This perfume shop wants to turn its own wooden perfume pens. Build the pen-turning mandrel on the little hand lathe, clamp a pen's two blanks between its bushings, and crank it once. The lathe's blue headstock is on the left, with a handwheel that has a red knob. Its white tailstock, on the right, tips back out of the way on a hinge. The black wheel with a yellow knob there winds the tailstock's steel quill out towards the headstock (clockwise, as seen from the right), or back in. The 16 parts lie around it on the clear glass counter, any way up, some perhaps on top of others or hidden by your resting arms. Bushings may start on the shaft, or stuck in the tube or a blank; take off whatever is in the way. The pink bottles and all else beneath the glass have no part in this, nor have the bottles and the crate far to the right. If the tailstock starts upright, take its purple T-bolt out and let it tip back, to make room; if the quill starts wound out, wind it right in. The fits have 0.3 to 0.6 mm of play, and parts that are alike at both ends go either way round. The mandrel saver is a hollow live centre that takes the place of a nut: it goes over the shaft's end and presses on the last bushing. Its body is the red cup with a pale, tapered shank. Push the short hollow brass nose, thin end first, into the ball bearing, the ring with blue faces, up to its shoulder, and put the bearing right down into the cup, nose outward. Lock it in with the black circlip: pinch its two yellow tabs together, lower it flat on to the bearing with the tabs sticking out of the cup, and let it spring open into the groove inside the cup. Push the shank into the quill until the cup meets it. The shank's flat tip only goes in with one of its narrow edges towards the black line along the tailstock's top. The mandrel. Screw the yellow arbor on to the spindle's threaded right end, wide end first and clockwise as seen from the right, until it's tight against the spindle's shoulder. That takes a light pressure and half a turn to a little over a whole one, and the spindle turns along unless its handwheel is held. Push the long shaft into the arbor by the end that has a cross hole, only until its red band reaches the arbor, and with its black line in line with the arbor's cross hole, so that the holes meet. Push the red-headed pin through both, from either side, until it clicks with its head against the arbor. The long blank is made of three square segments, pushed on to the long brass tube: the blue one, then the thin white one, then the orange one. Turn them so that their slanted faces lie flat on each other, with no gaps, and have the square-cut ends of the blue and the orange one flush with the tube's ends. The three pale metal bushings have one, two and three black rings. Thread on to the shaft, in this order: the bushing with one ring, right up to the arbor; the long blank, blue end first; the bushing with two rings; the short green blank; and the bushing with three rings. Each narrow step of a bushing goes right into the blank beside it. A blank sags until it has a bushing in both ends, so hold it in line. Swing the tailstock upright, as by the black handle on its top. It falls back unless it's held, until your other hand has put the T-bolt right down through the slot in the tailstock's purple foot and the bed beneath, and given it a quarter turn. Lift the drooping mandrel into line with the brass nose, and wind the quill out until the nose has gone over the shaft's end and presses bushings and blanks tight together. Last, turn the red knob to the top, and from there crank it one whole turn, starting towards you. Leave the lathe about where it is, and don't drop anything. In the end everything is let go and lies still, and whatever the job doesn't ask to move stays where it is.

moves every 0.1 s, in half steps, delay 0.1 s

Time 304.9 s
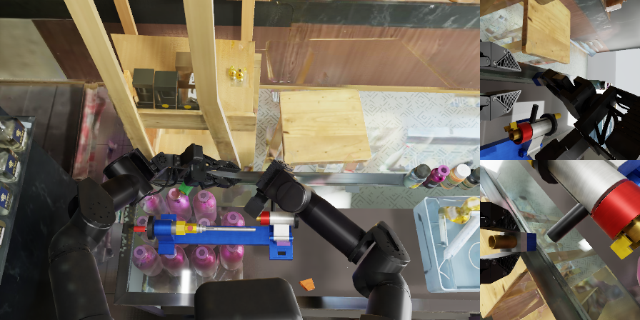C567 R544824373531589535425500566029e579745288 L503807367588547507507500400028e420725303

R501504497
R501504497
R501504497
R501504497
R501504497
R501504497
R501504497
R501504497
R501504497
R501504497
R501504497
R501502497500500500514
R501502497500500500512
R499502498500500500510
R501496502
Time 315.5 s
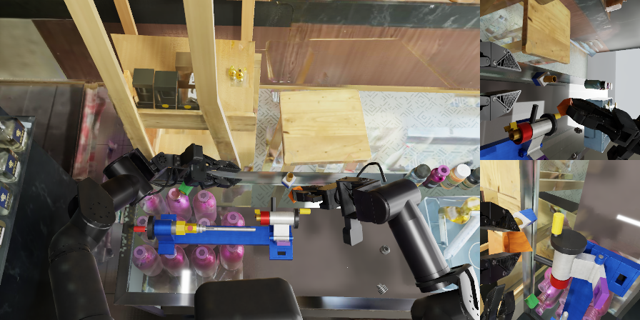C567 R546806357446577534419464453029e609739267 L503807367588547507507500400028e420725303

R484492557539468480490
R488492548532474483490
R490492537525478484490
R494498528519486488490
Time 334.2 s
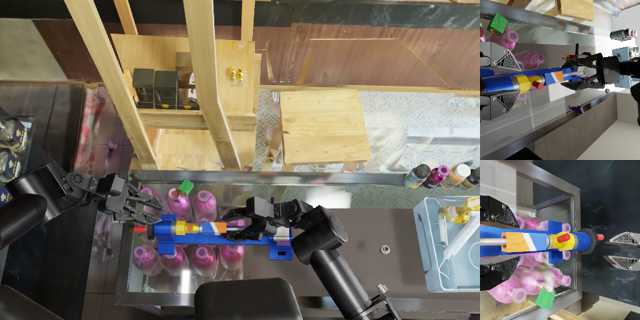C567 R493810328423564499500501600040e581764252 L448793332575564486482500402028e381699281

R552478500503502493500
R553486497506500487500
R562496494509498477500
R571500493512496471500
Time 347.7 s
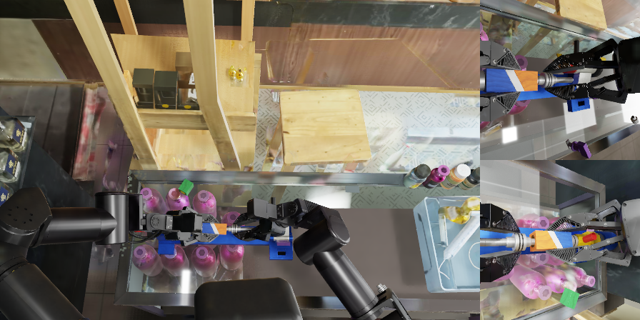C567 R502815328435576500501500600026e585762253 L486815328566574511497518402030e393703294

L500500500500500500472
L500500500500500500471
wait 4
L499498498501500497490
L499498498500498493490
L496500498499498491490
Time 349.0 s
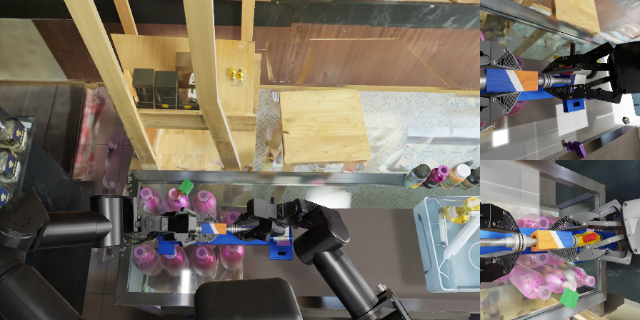C567 R502815328435576500501500600026e585762254 L486814328571570512499518402030e391705292

L498502497
L498502497
L498502497
L498502497
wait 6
R500498500501500497490
R499494498500500493490
R496496500
R491496501
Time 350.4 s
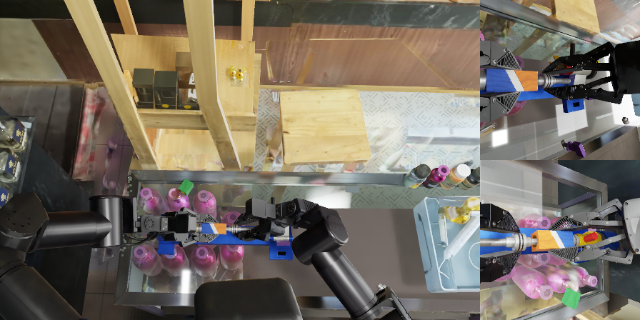C567 R502815328437578500501500600026e585762254 L486814328571569512499518402030e391705292

R490498499
R487498499
R486498500
R485498498
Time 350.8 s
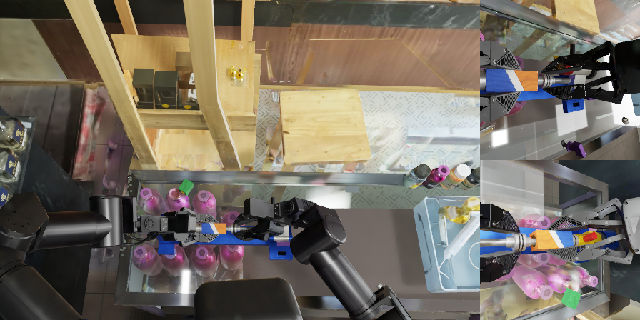C567 R501815328438578500501500600026e584762255 L486814328571569512499518402030e391705292

R487500499
R493500500
R496500500
hold
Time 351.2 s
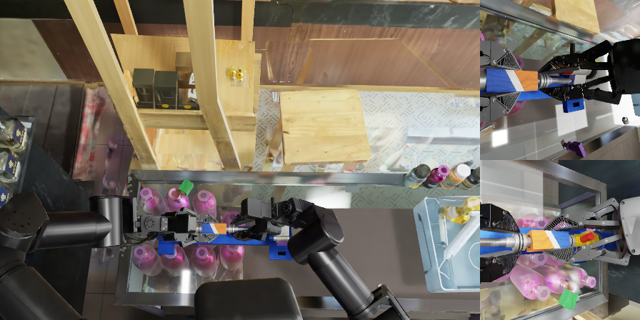C567 R500814328438578500501500600026e583762255 L486814328571569512499518402030e391705292

hold
R494498499
R490498499
R490500499
R488500500
R491498501
R491498501
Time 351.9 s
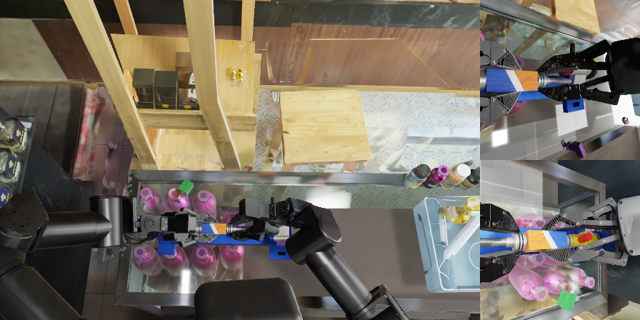C567 R498814328437578500501500600026e582762255 L486814328571569512499518402030e391705292

R494498502
R496498500
R496498500
R496500500
R496500500
R496498500
R496498500
R496498500
R496498500
R496498500
R496498500
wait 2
R497498499500500500514 L499500498498500501514
R498498501500500500512 L499500498500500500512
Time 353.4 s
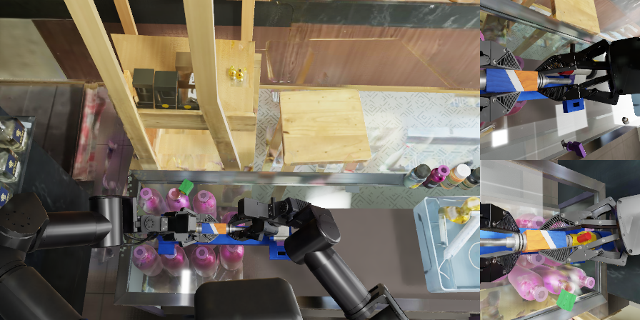C567 R498814328438578500501501600026e582762256 L486814328571570512499518402030e391705292

R498498501500500500510 L500500500500500500510
L503496505
L506494506
L507492507
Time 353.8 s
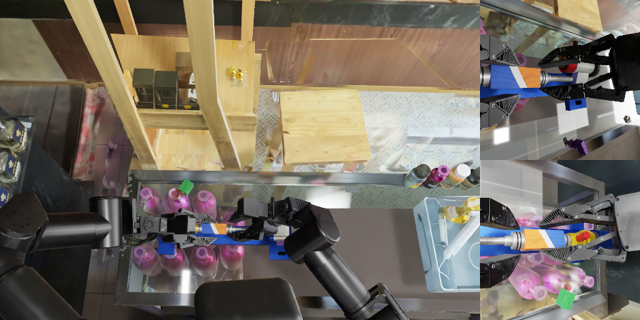C567 R497814329438578500501500600036e582762256 L485815327570570512499517401040e391705291

L505492508
L507492507
L507492507
L507492507
L507492507
L507492507
L504494507
L503496505
L502496503
L502496503
L502498503
L502498503
L502498503
L502498503
L502498503
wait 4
R509490499 L490490499
R518478498 L479480497
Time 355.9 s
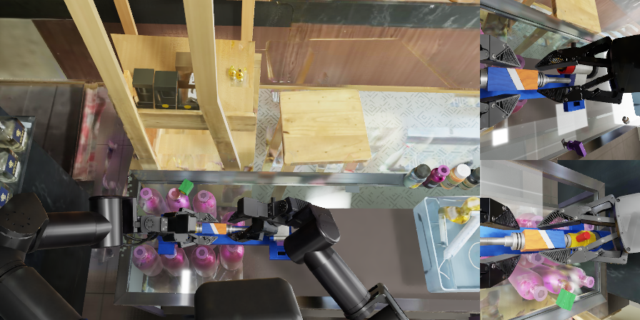C567 R497814328438578500501501600036e582762256 L485814327571570512499518402040e390704291

R532464501 L466470495
R540454500 L461464494
R552454496501506497500 L464460504498494504500
R556460488500510496500 L469460510496490505500
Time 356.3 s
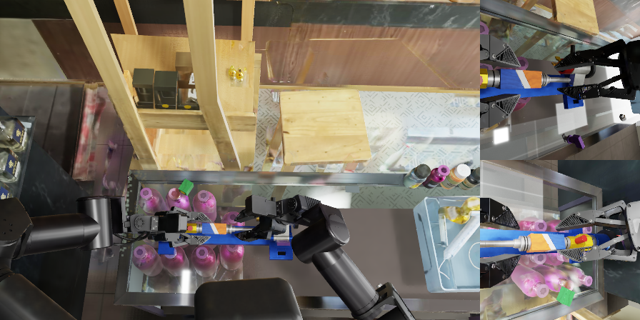C567 R503807327438578500501501600036e587761255 L480808326570570512500517401040e386700286

R562466478500512496505 L477452524494482506500
R567468475500514496505 L477450531491476508500
R573478473497514495506 L483440537488474507505
R575484472497514495500 L482438539488472507505
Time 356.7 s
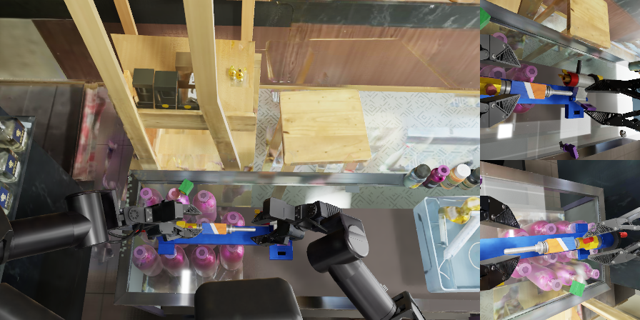C567 R516800323440580504510502600040e594758248 L474800330564575516513510401041e382694282

R581494468498518494500 L483448541491472508505
R589500461498520494500 L484460538493474507500
R603504454496522493500 L484478538493472507500
R617504450495526492500 L482490539493470507500
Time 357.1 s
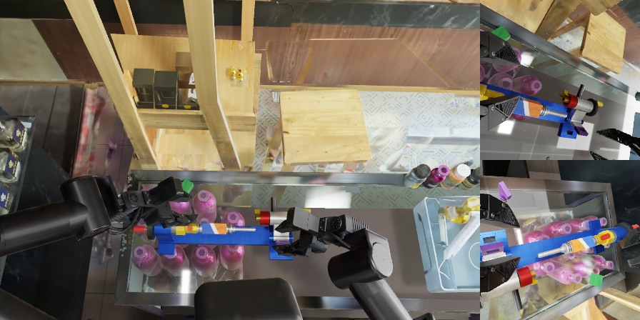C567 R532798316444582510522503598043e601754235 L470792338556580523533503406045e381688280

R625504447495528492500 L478496540491468508500
R626504444495528492500 L474498545491464508500
R628504445497528492500 L479502542493466507500
R626504444497528492500 L482508535494472506500
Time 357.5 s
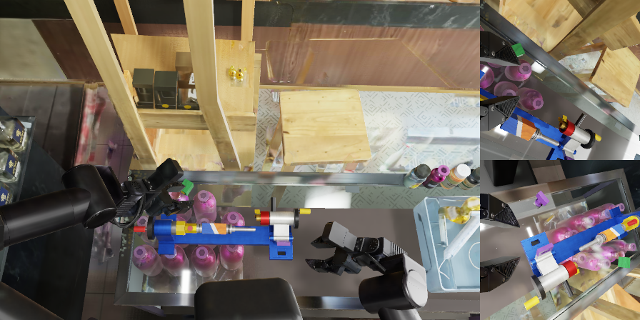C567 R553798308450585517537504593043e606748217 L466791346546584529553500415045e384686283

R627504443498528494500 L484526524496478505500
R623502444498528494500 L488538519498482504500
R618504447497528495500 L489558516497480502500
R606504454498524497500 L487570517497478502500
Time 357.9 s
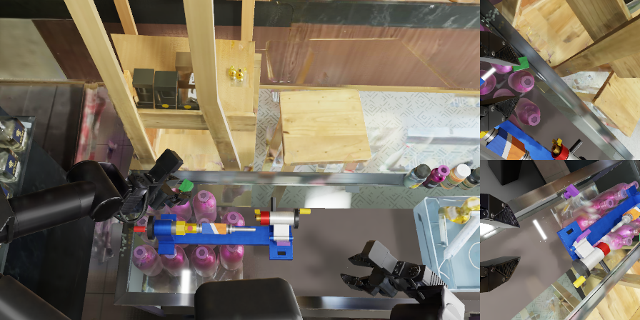C567 R579798296458587526556502583043e599741196 L463796353537586536569500428045e387688288

R588504463501520497500 L485584517495476503500
R573506470501518497500 L483592518495476503500
R563512472499514498500 L485584514496478500500e523556521
R559518474499514498500 L488574510496482500500e518552514
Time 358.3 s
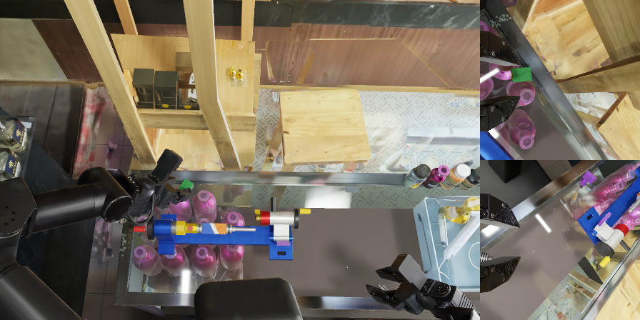C567 R594799290463588530565502576043e594738189 L460808359530586540580501439045e391695293

R556530476501514497500 L492556505497486502500
R553538479501512497500 L495542503497490502500
R548550479500510500500 L500522500
R547560480500510500500 L499510498
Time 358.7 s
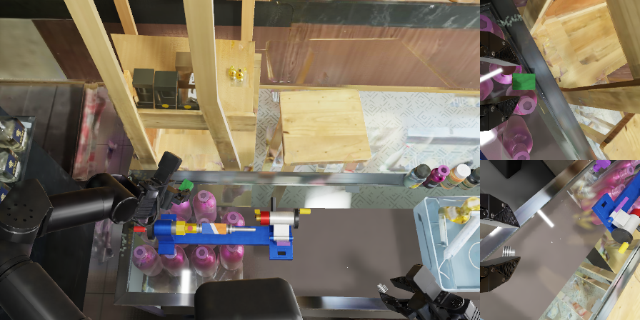C567 R606806285467588533572501569043e590738186 L458820361525588542586500449045e395702295

R541562483500510500500
R536560487502510499500
R527548490502508499500e507498503
R521536492e511494503
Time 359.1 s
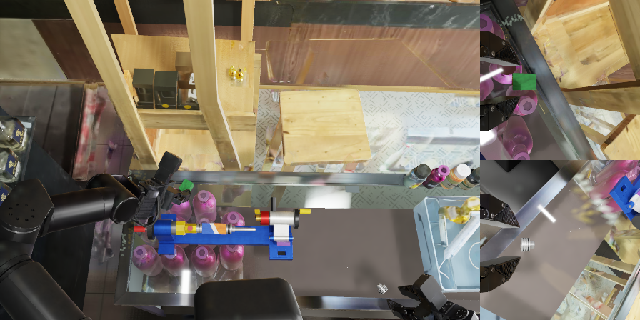C567 R613816282470588536576500565043e589740187 L458820361525588541586500449045e395703296

R510518494
R504506500
R500498504
R500498504
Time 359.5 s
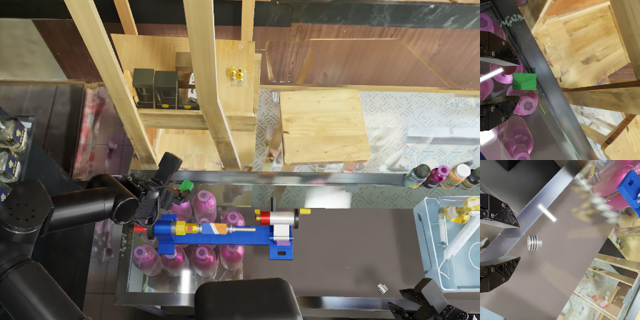C567 R615821280470589536577500563043e591739187 L458821361525588541586500449045e395703296

hold
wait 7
R496510505 L505510504
R491520513501502502500 L509520511
R485532517 L516532514
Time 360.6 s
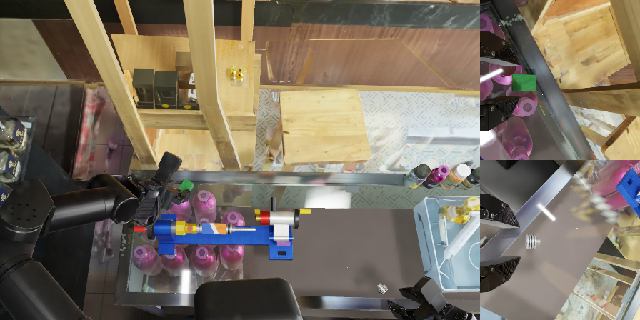C567 R615821281470588536577500563043e591739188 L457821361524588542586500449045e396703296

R484538520 L517538515
R485534517 L514536510
R489528512 L513530509
R492524510 L511524507
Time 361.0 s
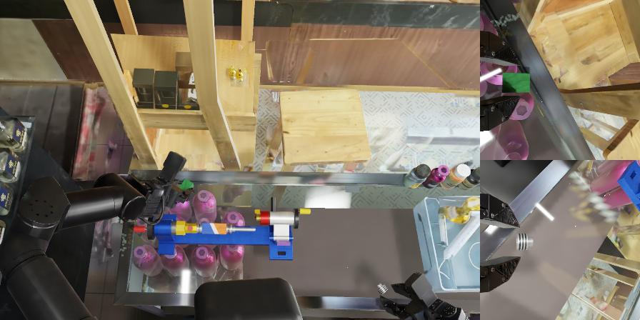C567 R612828285470588537578500563043e591743191 L460828365524588542586500449045e400708299

R494522509 L511520507
R496512505 L507512503
R498504501 L506504501
R502502499500502500460 L504500500500500500460
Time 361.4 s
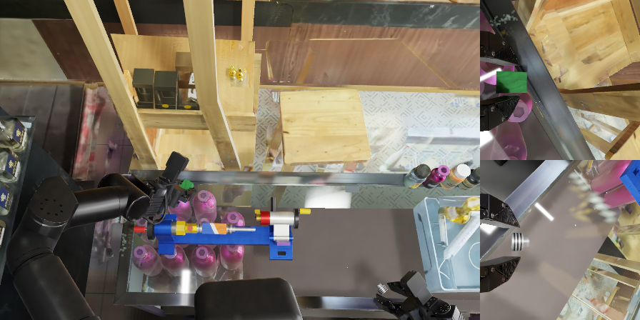C567 R611832287470588537578500563043e591744193 L461831366524588541586500449045e403710300

R502502499500502500460 L504500500500500500460
R501502497500500500466e505494497 L504500500500500500465
R501502497500500500474e508492497 L504500500500500500471
R500502496497500499474 L504500500500500500471
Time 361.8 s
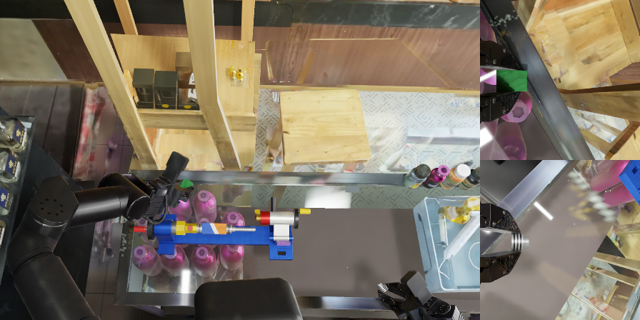C567 R611832287470588538578500562027e591744193 L461831366524588542586501449030e403710300

R498502494497500499474 L504500500500500500471
R500502496
R500502496
R500502496
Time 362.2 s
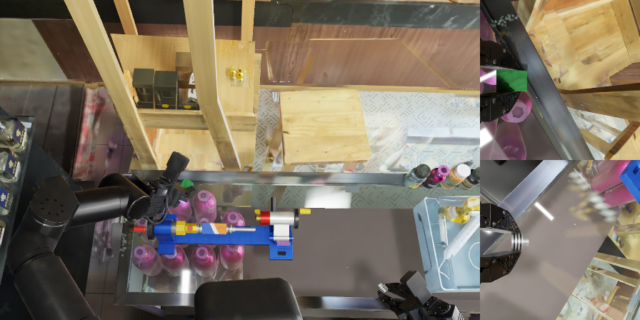C567 R611832287470588537578500563027e592744192 L461831366524588542586501449030e404710300

R500502496
R501502497
R501502497
R500502496
R500502496
R500502496
R501502497
R501502497
R501502497
hold
R501486497 L499484498
R501472497 L499470498
R500460500 L498446504
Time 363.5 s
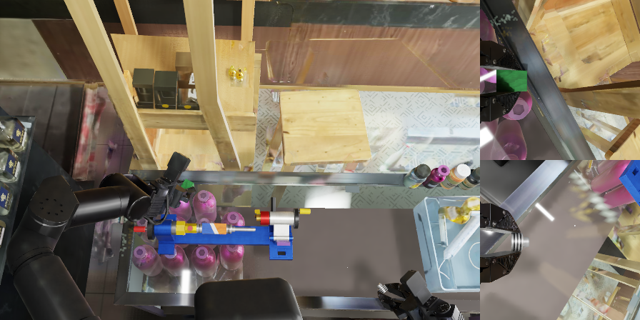C567 R611830287470588537578500563027e592743192 L462830365524588541586500449030e403709300

R497456499 L497430507
R484466505503496501490 L497412511
R474476512504494502490 L497404511
R452480518503490505490 L499410510
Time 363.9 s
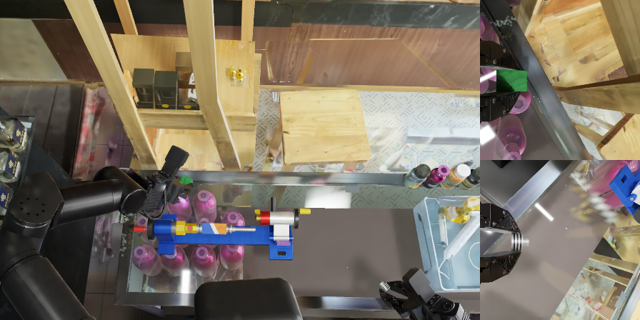C567 R609823287470588537577500564027e592741190 L462818365524588540586500449030e399702299

R436482526504486507490 L503422508503502498490
R416478536507480507490 L508440502502504499490
R403474542509476506490 L512448497500506500490
R388470547510474508490 L522460491501512502490
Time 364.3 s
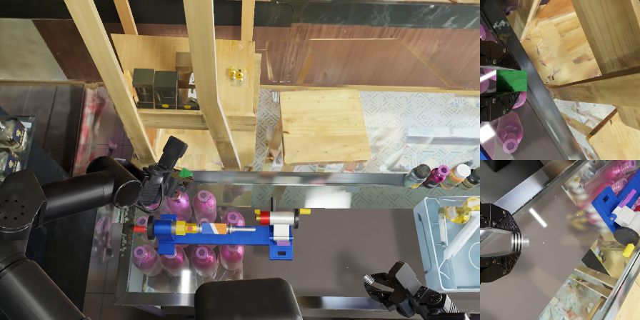C567 R595819293462585536569500572027e592742192 L463805365525588540585500447030e396694297

R378468551509472511490 L529468489501514502490
R376468555509470511490 L538480481498516501490
R377466556511470510490 L546484478498520501490
R385468551510474508490 L558490468499526503490
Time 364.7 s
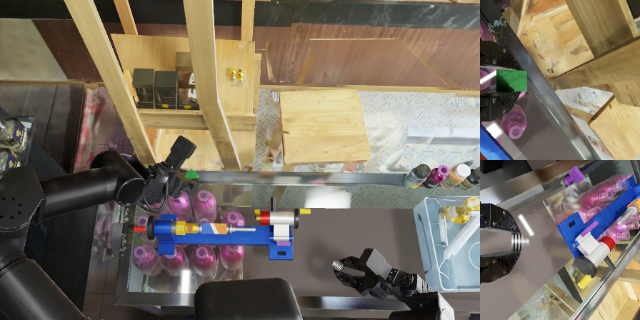C567 R572814302450580532554500584027e594746197 L469800361528589537579500439030e397691298

R396470544510476508490 L570494461499532503490
R413474538507480507490 L588498449498540504490
R429478533506482506490 L597498444496544505490
R448484526505488504490 L611496437497550502490
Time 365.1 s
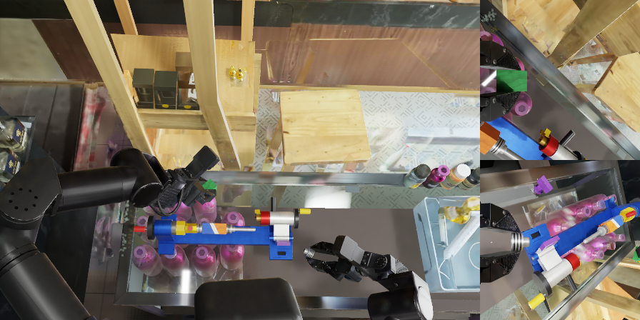C567 R554809309442576528542498591027e595751206 L481799354533590530566501425030e402689301

R462488519504490502490 L617496434498552501490
R480494510 L614496433501550497490
R494498506 L606498436501548497490
R500500500 L590502443501540497490
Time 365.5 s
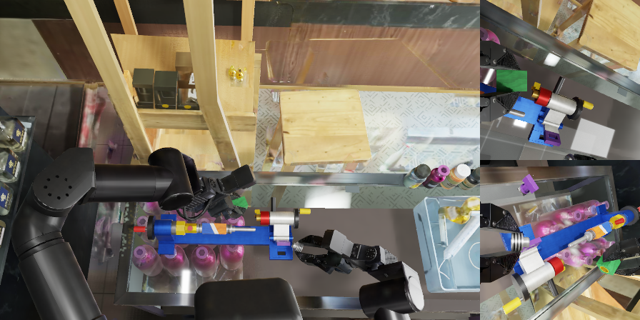C567 R546807313438574526535496593027e596753211 L506799340541590514532500405030e417688309

L580500454501534497490e548512517
L562502463501528497490e536516513
L552504470501522497490
L536514478501516497490
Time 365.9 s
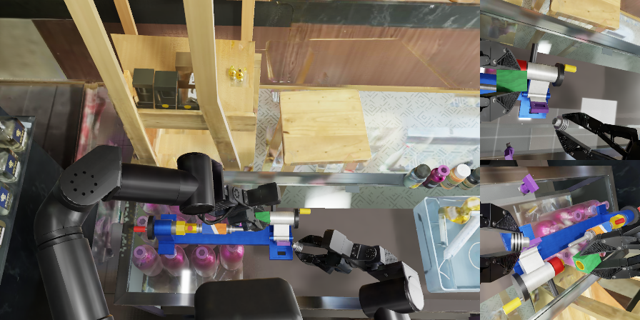C567 R546807313438574526535496593027e596753211 L520799331545589504509500400030e426689312

L532518483501514497490
L519532488500508500490
L512542493498506501490
L502554496e507550500
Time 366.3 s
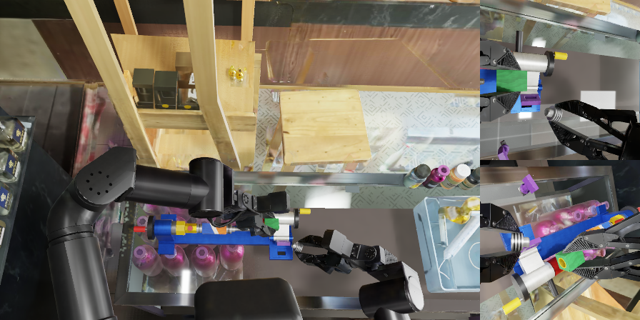C567 R546807313438574526535496594027e596753211 L526803328547588501501501400030e431693313

L499560498e501558497
L494550494
L491536496
L481518500
